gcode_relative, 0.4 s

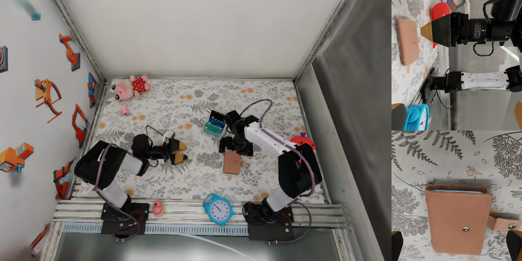R 253 -170 68, -2 5 -100, -11 -99 -4, 92. L 220 52 140, 0 -100 -1, 3 -1 100, 92. Camera -118 -12 946, 48 2 -87, 2 -100 -1

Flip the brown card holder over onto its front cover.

T1 G91 G1 X0.3 Y-0.8 Z0.3 A-0.1 B0.0 C-0.2 S92.6
T2 G91 G1 X0.0 Y0.0 Z0.0 A0.0 B0.0 C0.0 S92.9
